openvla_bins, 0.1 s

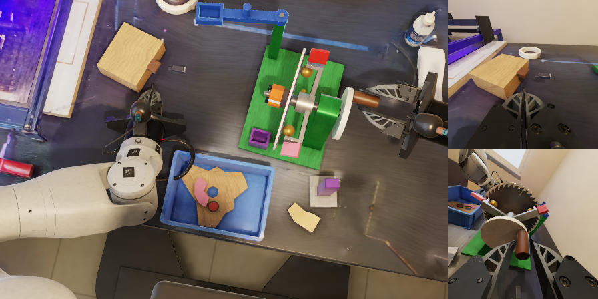R 245 -88 956, -84 -34 42, 24 -93 -29, 30. L -144 -120 1094, 3 -75 66, 100 3 -1, 0. Camera 1068, 0 -23 -97

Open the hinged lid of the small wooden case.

128 128 128 128 128 128 93 128 122 131 128 128 128 0
